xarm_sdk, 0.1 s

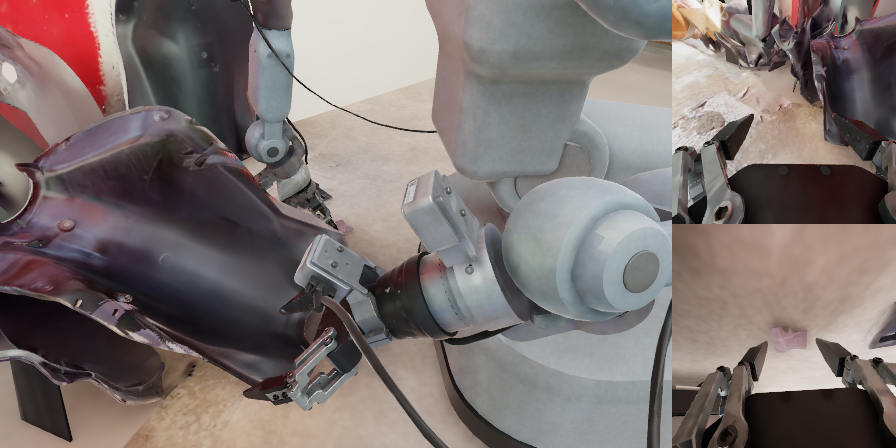R 218 -381 20, -49 -14 -86, 28 -96 0, 69. L 304 331 376, 79 -22 -57, -26 -97 1, 101. Camera 246 652 750, -3 -82 -58, -100 4 0
right.set_servo_cartesian([218.3, -381.5, 20.1, -179.9, 30.6, 16.6])
right.set_gripper_position(580)
left.set_servo_cartesian([304.3, 331.1, 375.8, 179.3, -55.0, -14.5])
left.set_gripper_position(850)

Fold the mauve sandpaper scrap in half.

right.set_servo_cartesian([217.0, -380.7, 14.8, -179.7, 30.7, 16.4])
right.set_gripper_position(577)
